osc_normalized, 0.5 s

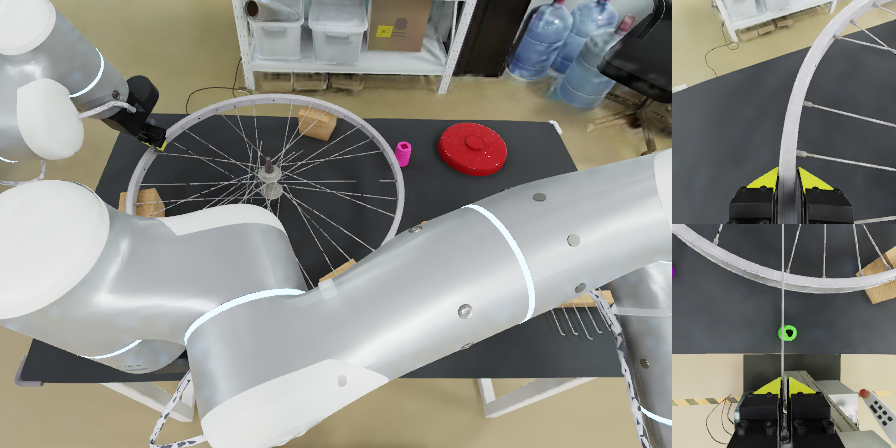R 296 170 140, 4 -10 -99, 4 -99 10, 4. L 797 388 84, 32 -13 -94, -39 -92 0, 14. Camera 150 15 722, 56 -4 -83, -1 -100 4

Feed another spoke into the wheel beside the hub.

[0.028, 0.021, -0.029, -0.001, 0.030, 0.002, 1.00, 0.000, 0.000, 0.000, 0.000, 0.000, 0.000, 1.00]
